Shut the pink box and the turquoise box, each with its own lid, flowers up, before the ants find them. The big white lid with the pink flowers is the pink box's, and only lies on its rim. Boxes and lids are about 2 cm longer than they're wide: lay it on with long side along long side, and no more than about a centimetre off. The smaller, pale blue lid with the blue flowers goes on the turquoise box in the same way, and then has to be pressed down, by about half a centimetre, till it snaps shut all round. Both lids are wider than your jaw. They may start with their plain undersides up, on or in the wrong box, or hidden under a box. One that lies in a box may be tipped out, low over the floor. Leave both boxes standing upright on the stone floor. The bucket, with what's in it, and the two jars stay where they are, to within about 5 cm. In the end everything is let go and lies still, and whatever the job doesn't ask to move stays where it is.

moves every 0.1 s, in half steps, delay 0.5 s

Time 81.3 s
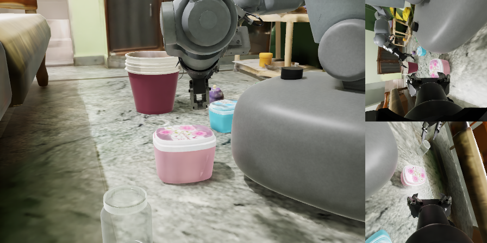C518 R502548498441574468422438501090e623485572 L505542435501551586512586450089e498412370

done
